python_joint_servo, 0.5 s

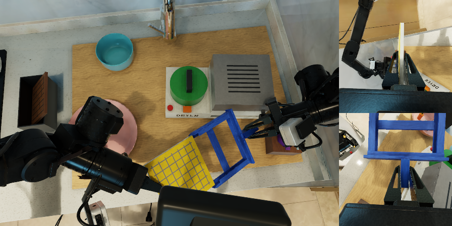R joints 11 123 -119 78 55 -135, 365 -129 134, -31 81 -50, 76 52 38, 14. L joints -39 83 -57 20 -41 152, 210 61 208, -22 -85 -48, 13 46 -88, 7. Camera 208 44 702, 30 4 -95, 13 -99 0
right.servo_j([0.190, 2.140, -2.074, 1.357, 0.959, -2.354])
right.gripper.move(0.014)
left.servo_j([-0.682, 1.440, -0.995, 0.343, -0.714, 2.658])
left.gripper.move(0.007)

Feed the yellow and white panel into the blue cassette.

right.servo_j([0.190, 2.145, -2.077, 1.357, 0.956, -2.354])
right.gripper.move(0.000)
left.servo_j([-0.686, 1.437, -0.994, 0.345, -0.715, 2.660])
left.gripper.move(0.002)
